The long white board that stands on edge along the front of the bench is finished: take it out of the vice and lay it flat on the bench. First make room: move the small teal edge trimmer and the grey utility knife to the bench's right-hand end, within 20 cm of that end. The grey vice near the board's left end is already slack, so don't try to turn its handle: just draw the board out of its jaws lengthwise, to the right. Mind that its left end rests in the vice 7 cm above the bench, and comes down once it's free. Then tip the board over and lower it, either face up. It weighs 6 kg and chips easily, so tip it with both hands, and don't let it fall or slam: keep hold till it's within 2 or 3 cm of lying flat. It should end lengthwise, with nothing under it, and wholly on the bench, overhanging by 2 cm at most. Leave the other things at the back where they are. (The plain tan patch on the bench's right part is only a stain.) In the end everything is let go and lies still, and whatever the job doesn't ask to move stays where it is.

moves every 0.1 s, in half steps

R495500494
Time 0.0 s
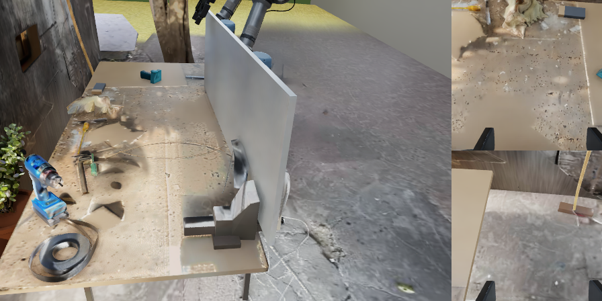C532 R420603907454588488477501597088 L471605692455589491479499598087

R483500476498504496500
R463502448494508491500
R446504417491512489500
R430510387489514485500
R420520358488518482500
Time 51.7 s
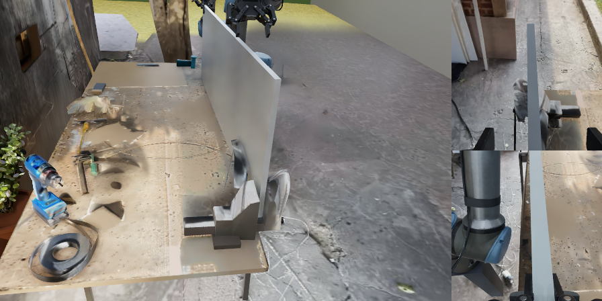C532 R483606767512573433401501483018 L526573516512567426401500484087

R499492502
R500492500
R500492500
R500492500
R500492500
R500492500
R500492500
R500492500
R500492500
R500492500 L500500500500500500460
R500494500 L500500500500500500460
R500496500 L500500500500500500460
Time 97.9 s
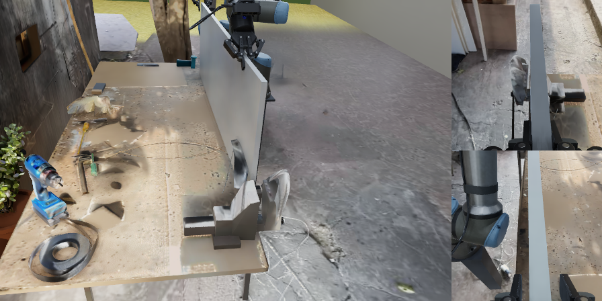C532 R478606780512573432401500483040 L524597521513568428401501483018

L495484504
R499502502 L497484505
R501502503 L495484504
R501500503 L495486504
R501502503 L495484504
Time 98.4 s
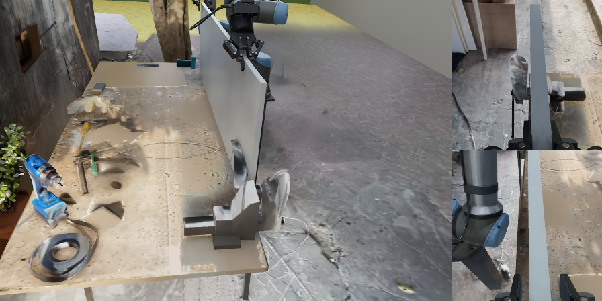C532 R478606781512573432401500483040 L523597521513568428401501483018

L497484505
L497482505
L497480505
L496480502
L496480502
L496480502
L496480502
L496480502
L496480502
R500500500503500499500 L496480502
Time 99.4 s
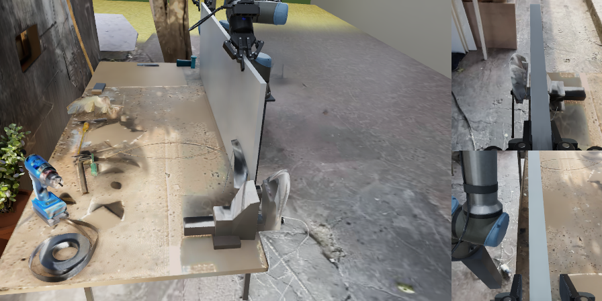C532 R478606781512573432401500483040 L523598521513568428401501483018

L496482502
L495482504
R498500499 L495482504
L495484504497500501490
R499500502 L497484505
L497484505
L497486505
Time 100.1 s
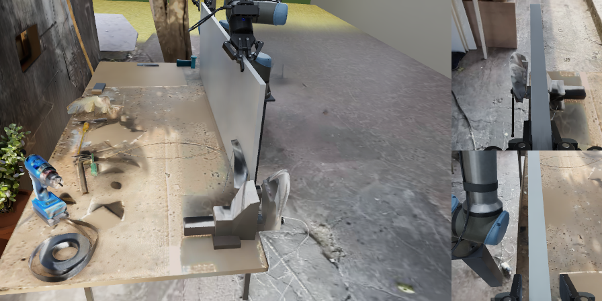C532 R478606781512574433401500483040 L523598522513569429402501483018

L495484504
R499498502 L495484504
R501500503 L495482504497502501490
L497484505
R501500503 L495486507
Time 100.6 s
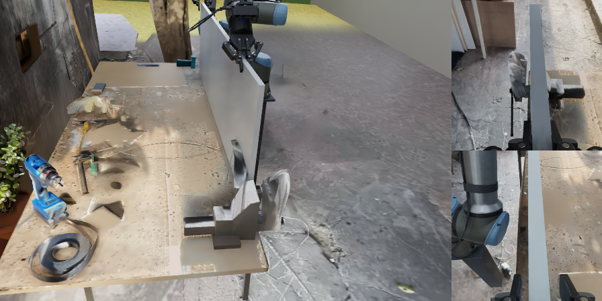C532 R478606781512573433401500483040 L523599522512569429401501483018

L497486505
L497484505
R499504502 L495484504
L497484505
R499500502 L495484504
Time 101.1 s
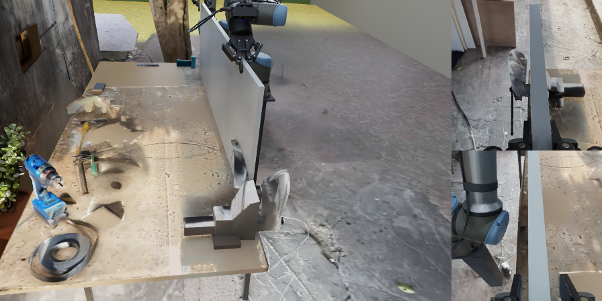C532 R478606782512574433401500483040 L523600522513569429401501483018

R499500502 L497484505
L495484504
R499500502 L495484504
R501500503 L495484504497500501490
L497486505
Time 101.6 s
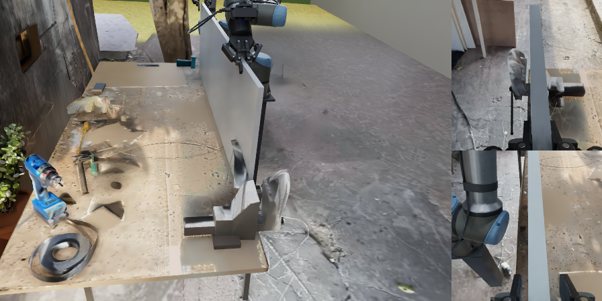C532 R478606782512573433401500483040 L522601523513569429401501483018

R501500503502500501500 L497486505
L495486504
L495484504
R500498500 L494484505
L497484505
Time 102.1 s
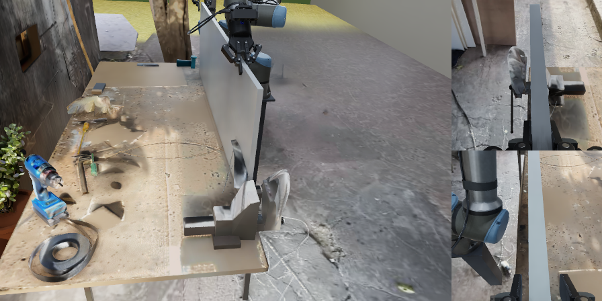C532 R478606782511574434401500483040 L522602523513570429401501483018

L495486504
L496486502499500502490
R500502500 L496488502
R499502497503500499500 L497488501
L498492499
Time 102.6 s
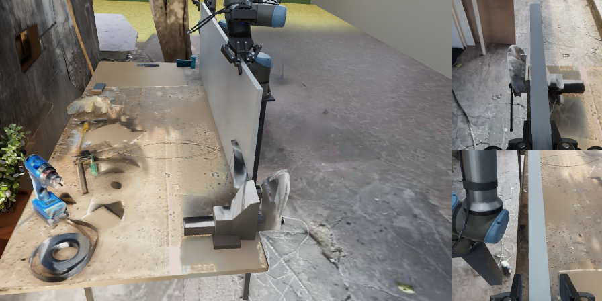C532 R478606782512574434401500483040 L522602524512570430401501483018

L498492499
L498494499
L498494499
L498492499
L498492499
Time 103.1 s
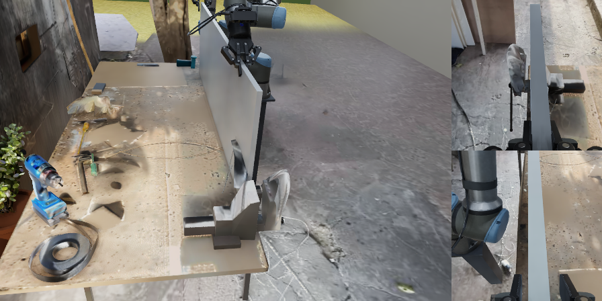C532 R478606782512575434401500483040 L522603523512570430401501483018

R501500498 L498492499
R501500498 L498494499
L498492499
L498492499
R499500497 L498494499
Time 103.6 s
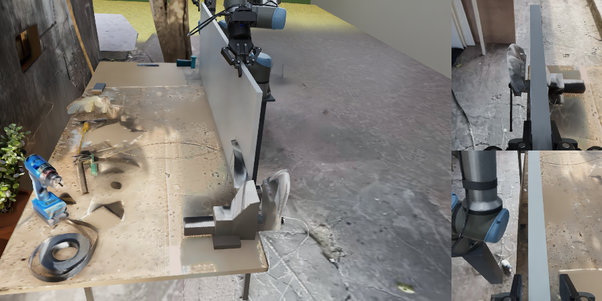C532 R478606782512575435401500483040 L522604523512570430401501483018

L498496499
L497496501500500500521
L497496501500500500521
L497496501500500500521
L497504501502500501512
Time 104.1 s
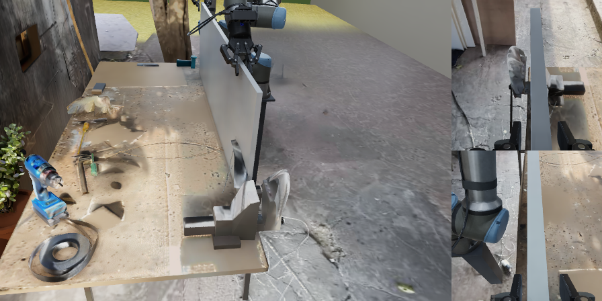C532 R478607782512575435401500483040 L522603523512569429401500483038

L497504501
L499504502
hold
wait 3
R506504499502502501500
R511508498
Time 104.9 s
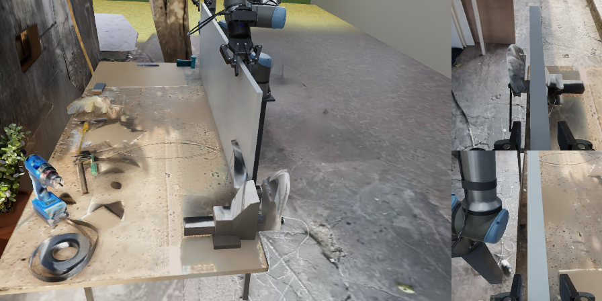C532 R478607781511575435401500484040 L522603523512570430401500483039

R510508500502502501461
R503506502503500499461
R501504503501500498462
R500502500500500500479
R500502500500500500483
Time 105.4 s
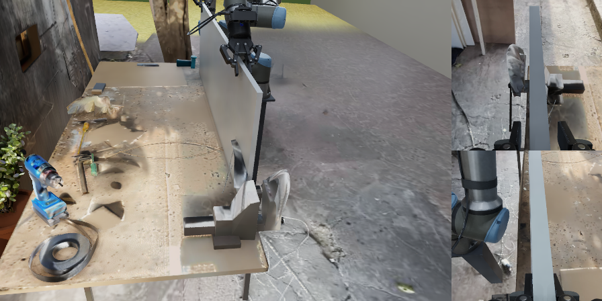C532 R479607781511575435401500484018 L522603523512570430401500483039

R500502500500500500483
R502502501500498500482
R500500500500500500490
hold
R499500502
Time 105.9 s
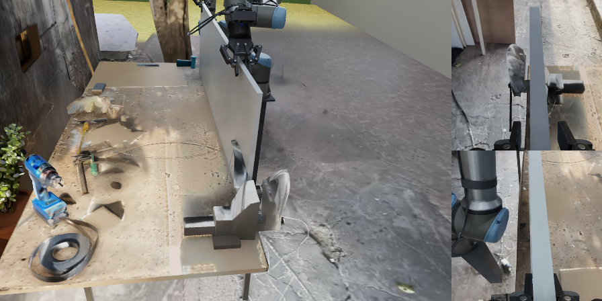C532 R479607781510575435401500484018 L522603523512570430401500483039

hold
L499502504
L499504509
L498504518
R499498502 L497498522
R499496502 L494498530
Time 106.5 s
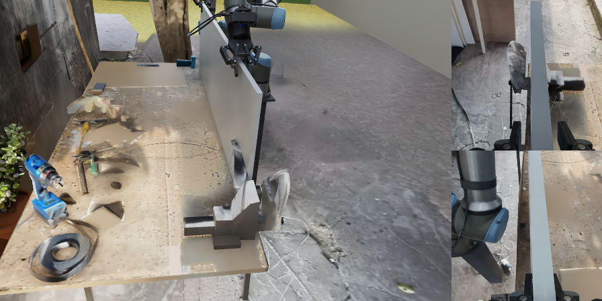C532 R479607781510575435401500484018 L522604526512570430401500483039

R501494503 L493498532
R501492503 L495498525
R499490502 L495498525
R499488502 L494498527
R499488502 L495496525
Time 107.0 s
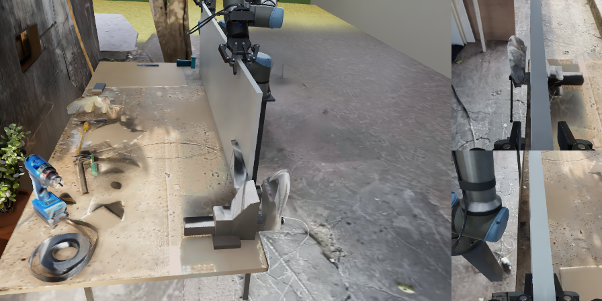C532 R479607781510576436401500484018 L521605532512570430401500483039

R500500500500500500490 L500500500
L500500500
R499500497
L498498506
L499496502
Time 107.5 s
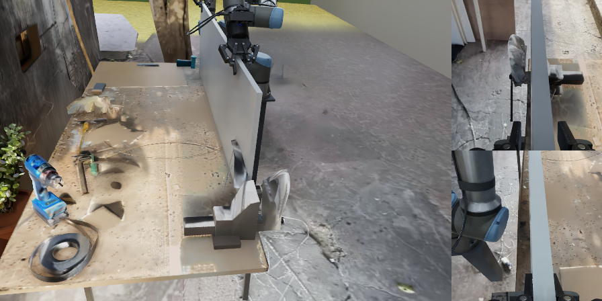C532 R479607781510576436401500484018 L521605532512570430401500483039

L499496502
hold
L499496502
hold
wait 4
R501500498500500500522
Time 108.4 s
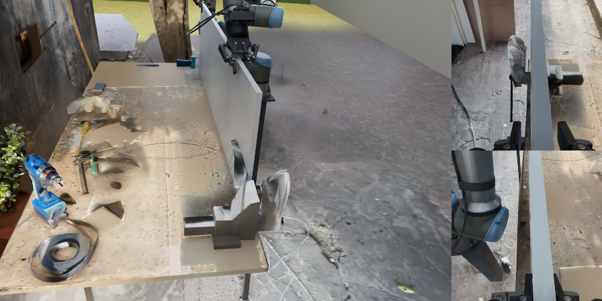C532 R479607781510576436401500484018 L521605533512570430401500483039

R501500498500500500522
R501500498500500500522
R498500499500500500512
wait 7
R501502498
R501504498497500501500
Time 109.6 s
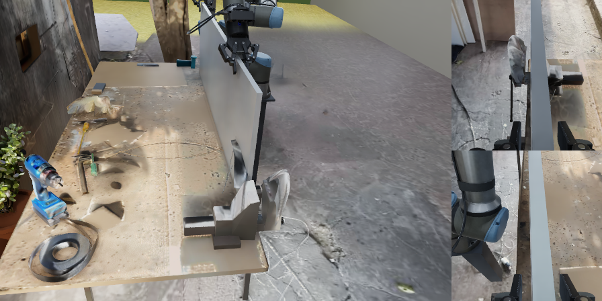C532 R479607781510576436401500484040 L521605533512570430401500483039

R501504498
R502506501
R502502501500500500461
R502502501501500498461
R500502500500500500462
